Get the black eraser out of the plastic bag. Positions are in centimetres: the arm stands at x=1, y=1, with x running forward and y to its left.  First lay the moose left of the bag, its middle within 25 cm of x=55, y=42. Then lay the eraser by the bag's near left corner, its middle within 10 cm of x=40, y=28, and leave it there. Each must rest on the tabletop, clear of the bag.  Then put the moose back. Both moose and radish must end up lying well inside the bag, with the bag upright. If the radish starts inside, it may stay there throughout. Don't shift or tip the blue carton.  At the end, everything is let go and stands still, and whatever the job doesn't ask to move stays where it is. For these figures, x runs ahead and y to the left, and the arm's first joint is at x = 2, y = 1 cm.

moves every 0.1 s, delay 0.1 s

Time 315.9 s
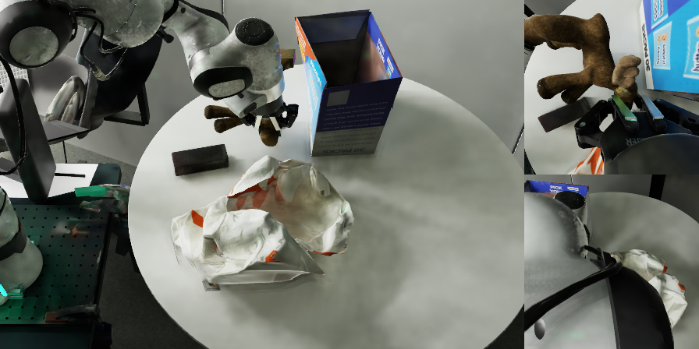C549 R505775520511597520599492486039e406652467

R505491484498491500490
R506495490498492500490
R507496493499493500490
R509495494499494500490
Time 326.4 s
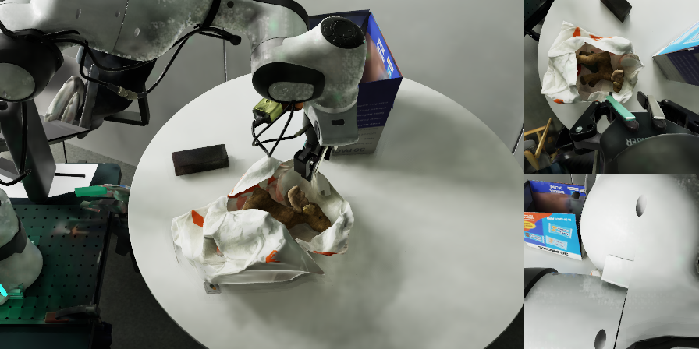C549 R525744465497599510561494579059e411653451

R497499499
R498499499
R498499500
R498499500
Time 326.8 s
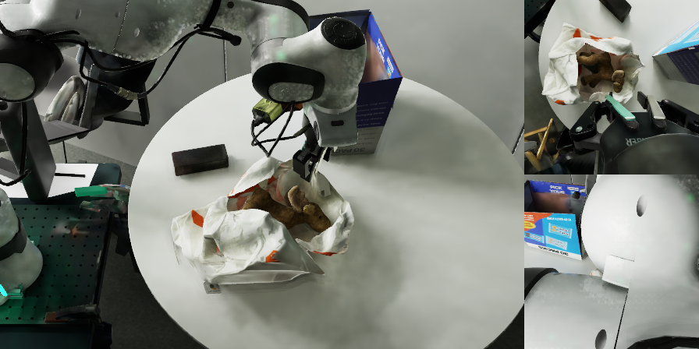C549 R525744465496599510562495578059e411653451

R498499500
R498499500
hold
hold
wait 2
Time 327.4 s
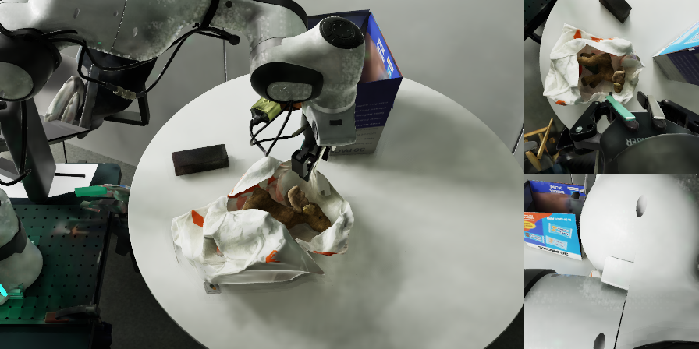C549 R524744465496599510562495578059e410652451

hold
hold
hold
hold
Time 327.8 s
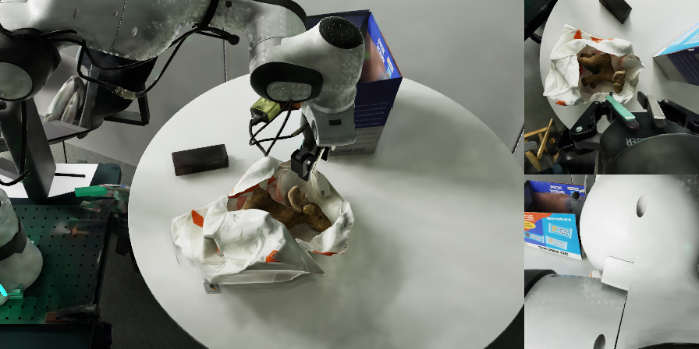C549 R524744465496599510562495578059e410652451

hold
hold
hold
hold
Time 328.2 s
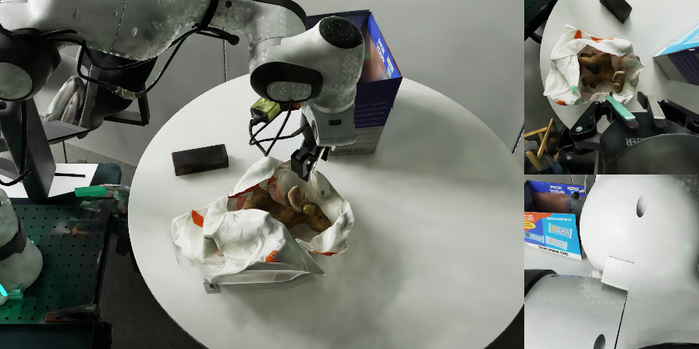C549 R524744465496599510562495578059e410652451

hold
hold
hold
hold
